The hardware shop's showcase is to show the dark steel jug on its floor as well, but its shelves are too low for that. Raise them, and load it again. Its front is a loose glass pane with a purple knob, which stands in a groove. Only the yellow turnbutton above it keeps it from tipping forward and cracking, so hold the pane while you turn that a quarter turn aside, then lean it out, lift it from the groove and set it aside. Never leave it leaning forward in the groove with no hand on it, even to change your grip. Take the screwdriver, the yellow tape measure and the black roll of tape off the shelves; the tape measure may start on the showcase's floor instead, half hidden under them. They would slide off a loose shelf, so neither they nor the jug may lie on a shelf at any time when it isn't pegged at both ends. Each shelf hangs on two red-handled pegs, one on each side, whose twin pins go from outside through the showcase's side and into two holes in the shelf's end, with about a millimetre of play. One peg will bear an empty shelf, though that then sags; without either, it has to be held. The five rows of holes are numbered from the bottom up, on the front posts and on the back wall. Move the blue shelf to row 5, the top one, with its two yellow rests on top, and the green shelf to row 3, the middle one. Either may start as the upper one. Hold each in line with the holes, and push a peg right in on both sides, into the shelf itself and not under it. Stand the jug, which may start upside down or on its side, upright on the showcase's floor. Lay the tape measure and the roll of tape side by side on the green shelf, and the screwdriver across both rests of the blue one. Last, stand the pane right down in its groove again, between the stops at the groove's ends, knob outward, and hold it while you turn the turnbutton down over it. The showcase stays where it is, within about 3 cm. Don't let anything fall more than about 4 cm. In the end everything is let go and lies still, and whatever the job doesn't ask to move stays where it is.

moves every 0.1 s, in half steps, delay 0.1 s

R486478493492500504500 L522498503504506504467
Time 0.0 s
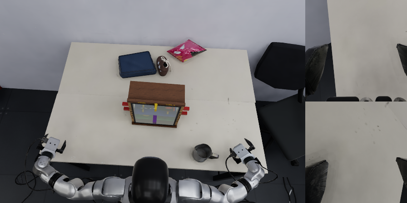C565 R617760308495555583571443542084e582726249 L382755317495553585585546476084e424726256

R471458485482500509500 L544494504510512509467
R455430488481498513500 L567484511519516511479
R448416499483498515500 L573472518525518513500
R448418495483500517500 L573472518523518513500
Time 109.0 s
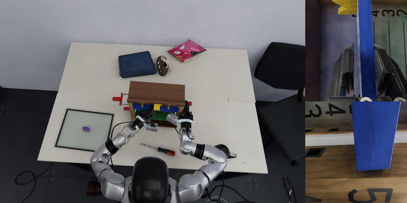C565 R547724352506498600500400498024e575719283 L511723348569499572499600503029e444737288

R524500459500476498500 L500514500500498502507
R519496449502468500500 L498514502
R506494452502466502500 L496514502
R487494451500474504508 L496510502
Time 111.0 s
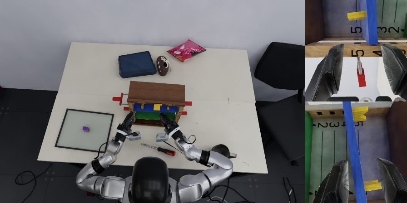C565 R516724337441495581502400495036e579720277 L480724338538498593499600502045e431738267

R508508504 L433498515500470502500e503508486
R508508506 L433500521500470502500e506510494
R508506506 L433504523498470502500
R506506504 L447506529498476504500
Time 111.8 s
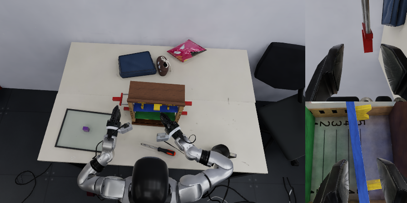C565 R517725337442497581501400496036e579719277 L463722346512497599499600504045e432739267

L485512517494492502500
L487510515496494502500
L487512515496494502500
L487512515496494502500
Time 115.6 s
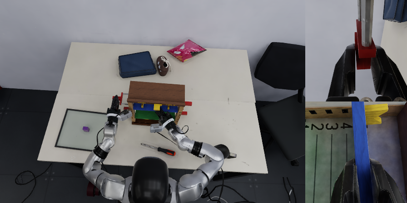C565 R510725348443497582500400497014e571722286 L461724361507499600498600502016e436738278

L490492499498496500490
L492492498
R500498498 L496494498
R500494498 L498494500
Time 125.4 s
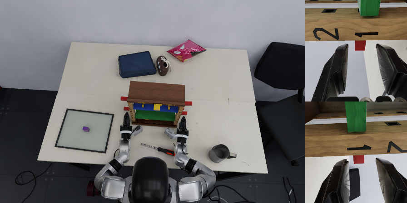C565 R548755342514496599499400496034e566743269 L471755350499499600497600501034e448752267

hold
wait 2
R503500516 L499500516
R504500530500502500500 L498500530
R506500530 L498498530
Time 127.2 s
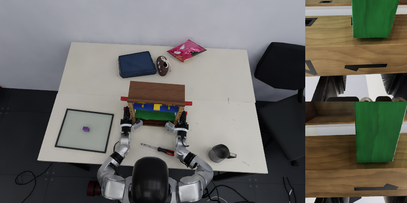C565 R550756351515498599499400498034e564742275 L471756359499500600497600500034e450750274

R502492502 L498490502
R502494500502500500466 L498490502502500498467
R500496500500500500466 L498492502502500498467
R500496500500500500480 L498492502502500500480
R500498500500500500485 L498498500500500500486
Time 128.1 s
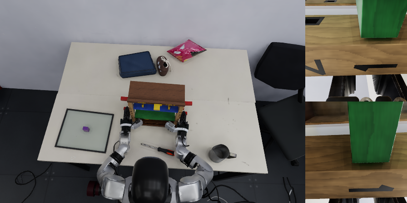C565 R550756351515498599499400498016e564742275 L471755360499500600497600500016e450750275

hold
hold
L496498500500500500508
L490500503
L486500503
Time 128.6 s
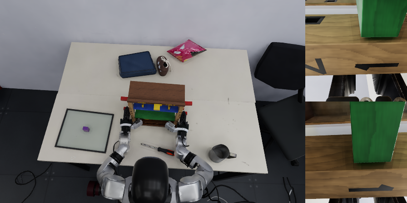C565 R550756351515497599499400497016e564742275 L470755360499500600497600500016e449750274

L482500503
L484500501
L486500501
L484500503
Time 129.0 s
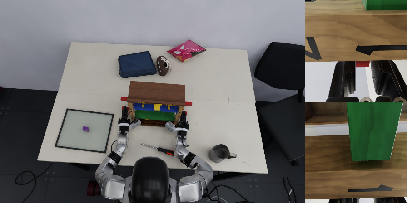C565 R550756351515497599499400497016e564742275 L468755360499500600498600500016e448750274

L486498503
L484500503
L482500501
L484500501
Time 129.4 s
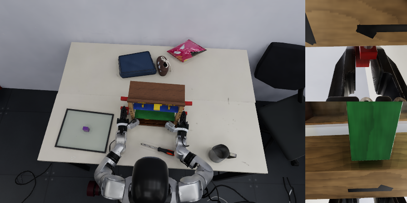C565 R550756351515497599499400497016e564742275 L466755360500500600498600500016e447749274

L484500501
L482500503
L484500503
L484500503
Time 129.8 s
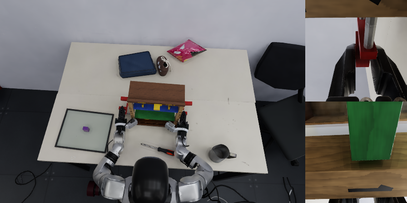C565 R550756351515497599499400497016e564742275 L464755360500500600498600500016e446749273

L480500501
L482500501
L482500501
L484500501
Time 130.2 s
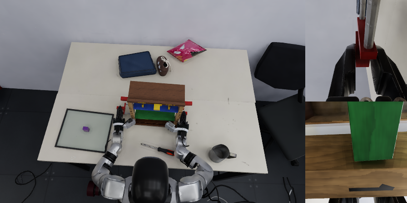C565 R550756351515497599499400497016e564742275 L461755360499500600498600500016e444748273

L484500501
L488500501
L492500500
L494500500
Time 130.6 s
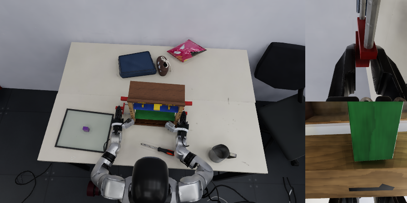C565 R550756351515497599499400497016e564742275 L460755360499500600498600500016e444748273

L494500502
L496500502
L496500500
hold
hold
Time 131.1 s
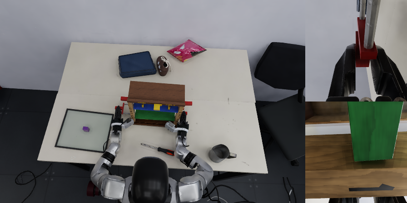C565 R550756351515497599499400497016e564742275 L459755360499500600498600500016e443747273

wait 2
L490500501500500500490
L480500503
L470500504
L468500502
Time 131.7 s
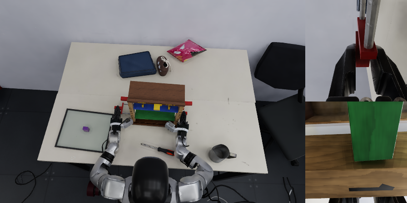C565 R550756351515497599499400497016e564742275 L457754361499499600497600501016e443747273

L480504501
L490504501
L498480498
L500454498
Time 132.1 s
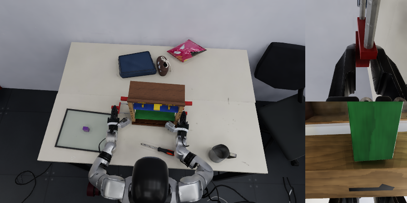C565 R550756351515497599499400497016e564742275 L454754361499500600497600500016e441746272

L504418498
L504400498
L504424498
L502460498
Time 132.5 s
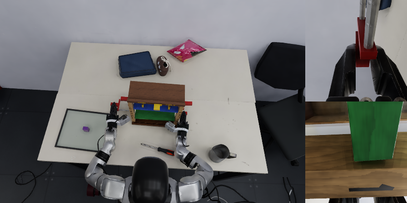C565 R550756351515497599499400497016e564742275 L456740361500500600498600500016e438743273

L498492500
L496496500
L496496500
L496496500
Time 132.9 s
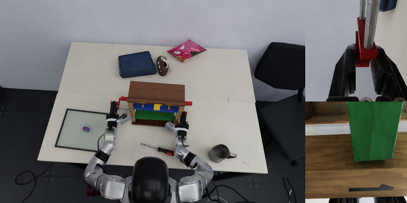C565 R550756351515497599499400497016e564742275 L456739361500500600498600500016e437742273

L496498500
hold
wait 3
L504500500502502500490
L508500500
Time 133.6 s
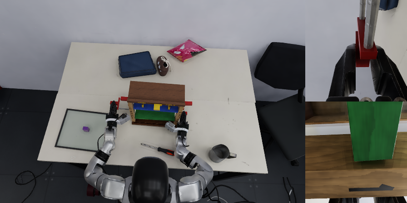C565 R550756351515497599499400497016e564742275 L455738361499499600498600501016e438743273

L512502499
L516504499
L520504499
L522502499
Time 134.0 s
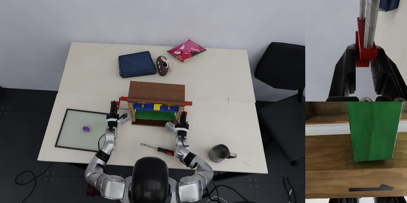C565 R550756351515497599499400497016e564742275 L456738361499498600498600502016e438743274

L524500499
L524502499
L522502497
L516500497
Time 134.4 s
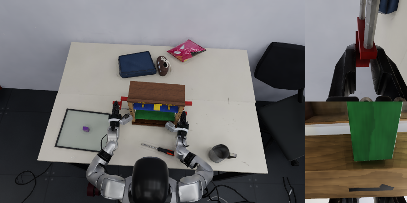C565 R550756351515497599499400497016e564742275 L459739360499499600498600501016e439744274

L512500499
L510500499
L508500500
L508500500
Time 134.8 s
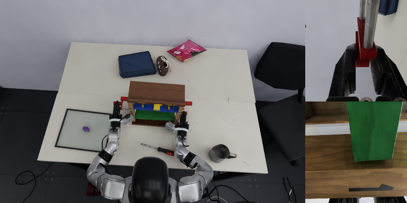C565 R550756351515497599499400497016e564742275 L460739360499499600497600501016e440744275

L508500500
L508500500
L504500500
hold
hold
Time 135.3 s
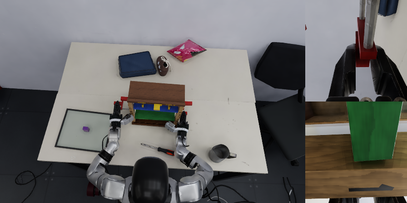C565 R550756351515497599499400497016e564742275 L460739360499499600498600501016e440744275

hold
L500506500500500500532
L502510500500500500532
L500510500500498500524
L498510500498498500505
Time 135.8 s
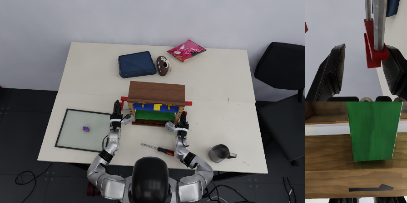C565 R550756351515497599499400497016e564742275 L461739360500498600498600502046e440744274

L491508472
L483506447
L494504426500504500491
L506498424502506500491
